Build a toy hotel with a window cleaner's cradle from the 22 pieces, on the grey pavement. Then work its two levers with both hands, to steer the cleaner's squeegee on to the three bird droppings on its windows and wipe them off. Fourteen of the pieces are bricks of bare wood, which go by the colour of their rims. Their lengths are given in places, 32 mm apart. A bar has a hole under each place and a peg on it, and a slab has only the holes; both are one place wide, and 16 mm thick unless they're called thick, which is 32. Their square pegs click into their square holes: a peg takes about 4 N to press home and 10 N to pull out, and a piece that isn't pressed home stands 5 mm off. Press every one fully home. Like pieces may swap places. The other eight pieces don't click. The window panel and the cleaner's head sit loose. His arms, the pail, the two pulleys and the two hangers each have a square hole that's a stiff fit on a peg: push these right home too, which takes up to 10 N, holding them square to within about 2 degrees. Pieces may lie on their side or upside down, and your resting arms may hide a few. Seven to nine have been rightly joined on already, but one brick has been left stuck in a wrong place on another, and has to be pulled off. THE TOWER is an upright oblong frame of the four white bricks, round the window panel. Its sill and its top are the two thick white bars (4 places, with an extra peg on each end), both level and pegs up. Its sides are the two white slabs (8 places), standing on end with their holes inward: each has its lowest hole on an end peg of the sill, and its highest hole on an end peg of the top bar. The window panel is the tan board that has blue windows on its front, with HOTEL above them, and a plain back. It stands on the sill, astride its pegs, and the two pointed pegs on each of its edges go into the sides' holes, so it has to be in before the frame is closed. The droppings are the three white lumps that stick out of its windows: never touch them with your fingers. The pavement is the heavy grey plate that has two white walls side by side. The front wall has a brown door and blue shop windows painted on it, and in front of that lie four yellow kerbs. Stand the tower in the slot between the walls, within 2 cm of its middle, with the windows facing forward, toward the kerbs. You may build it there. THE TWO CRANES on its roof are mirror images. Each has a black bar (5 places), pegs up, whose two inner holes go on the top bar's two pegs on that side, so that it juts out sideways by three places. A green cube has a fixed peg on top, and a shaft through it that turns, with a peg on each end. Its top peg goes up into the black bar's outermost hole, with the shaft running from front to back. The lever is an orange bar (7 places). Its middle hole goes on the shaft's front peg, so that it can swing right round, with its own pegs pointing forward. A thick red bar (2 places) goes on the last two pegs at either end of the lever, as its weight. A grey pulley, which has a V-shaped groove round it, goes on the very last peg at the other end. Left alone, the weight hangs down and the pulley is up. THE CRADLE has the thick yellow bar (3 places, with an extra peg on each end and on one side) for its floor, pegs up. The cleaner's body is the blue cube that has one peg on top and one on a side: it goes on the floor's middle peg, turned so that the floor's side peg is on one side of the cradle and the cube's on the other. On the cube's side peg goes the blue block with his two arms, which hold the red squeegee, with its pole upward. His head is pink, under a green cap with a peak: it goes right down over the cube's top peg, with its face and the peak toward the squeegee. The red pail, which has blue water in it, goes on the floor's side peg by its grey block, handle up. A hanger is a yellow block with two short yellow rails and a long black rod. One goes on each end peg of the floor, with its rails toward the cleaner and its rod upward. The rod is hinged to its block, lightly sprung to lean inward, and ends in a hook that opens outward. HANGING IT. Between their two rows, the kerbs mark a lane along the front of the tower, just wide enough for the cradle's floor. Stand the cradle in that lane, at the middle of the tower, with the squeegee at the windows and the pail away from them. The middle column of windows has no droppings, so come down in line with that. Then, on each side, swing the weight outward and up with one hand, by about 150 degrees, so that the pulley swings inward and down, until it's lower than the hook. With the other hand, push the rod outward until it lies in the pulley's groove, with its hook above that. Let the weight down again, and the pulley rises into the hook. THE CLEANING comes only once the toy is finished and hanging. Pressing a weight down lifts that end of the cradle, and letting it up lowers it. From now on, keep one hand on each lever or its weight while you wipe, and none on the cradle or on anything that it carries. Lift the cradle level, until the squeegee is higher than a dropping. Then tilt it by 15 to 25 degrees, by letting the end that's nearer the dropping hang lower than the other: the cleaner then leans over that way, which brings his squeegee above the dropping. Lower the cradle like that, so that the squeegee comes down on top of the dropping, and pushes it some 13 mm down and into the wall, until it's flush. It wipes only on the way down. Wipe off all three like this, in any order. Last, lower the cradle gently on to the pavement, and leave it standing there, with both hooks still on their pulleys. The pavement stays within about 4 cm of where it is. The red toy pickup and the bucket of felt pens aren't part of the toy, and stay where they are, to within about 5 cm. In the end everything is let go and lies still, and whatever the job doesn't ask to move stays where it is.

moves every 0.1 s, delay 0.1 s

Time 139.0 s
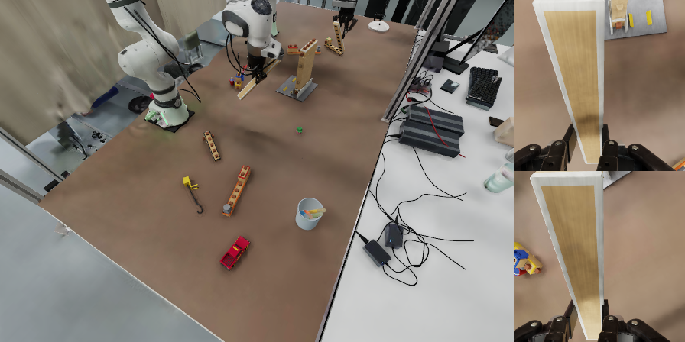C555 R498663493496595531551529419031e396544493 L614662595490596472421510561031e548552696

R541492526513490482490 L451472505488501511490
R546492527514490480490 L448472503487501512490
R540492525513491483490 L455477505490501510490
R542492525513491482490 L459492498490501510490
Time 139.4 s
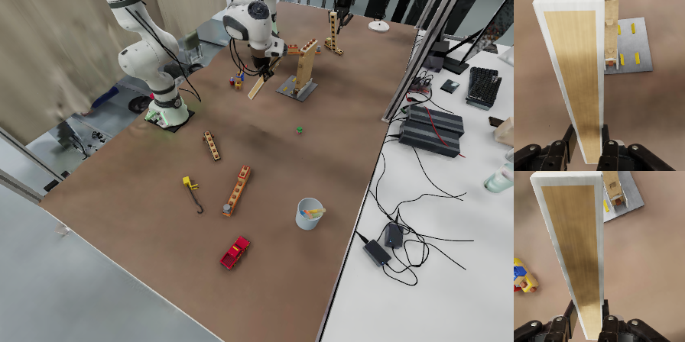C555 R508663498509591540562526426031e399544490 L602653592478588457419508558031e541549699

R546491526513490480490 L461506490488501512490
R543489525512491482490 L466512489489501511490
R544491525511492482490 L468520484488501512490
R546493525511492480490 L471523478487501512490
